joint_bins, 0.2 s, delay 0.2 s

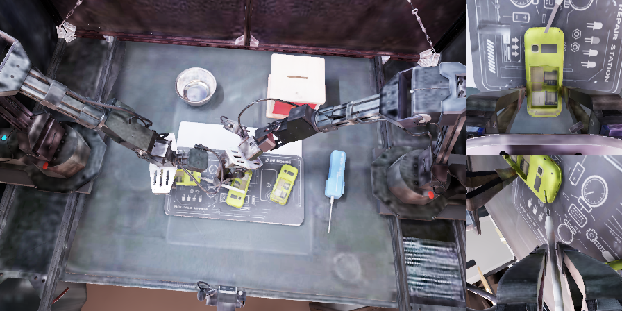R joints -7 22 26 97 30 -33, -48 47 50, -42 68 -60, 29 -53 -80, 7. L joints -5 1 45 3 37 -13, -31 175 24, 1 -13 -99, -100 -6 0, 46. Camera -293 4 865, 37 1 -93, 7 -100 2

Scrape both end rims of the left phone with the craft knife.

126 128 127 126 128 129 0 128 128 128 128 128 128 3
